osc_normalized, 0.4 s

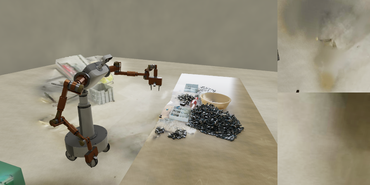R 412 -441 -475, 16 -1 -99, 1 -100 1, 84. L 816 340 122, 0 0 -100, -100 -7 0, 84. Base. Camera 1375 -1676 844, -34 88 -34, 93 36 0

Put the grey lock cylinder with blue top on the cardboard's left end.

[0.000, 0.000, 0.000, 0.000, 0.000, 0.000, -0.99, 0.000, 0.003, 0.000, 0.000, 0.000, 0.000, -1.00, 0.117, -0.001, -0.058]
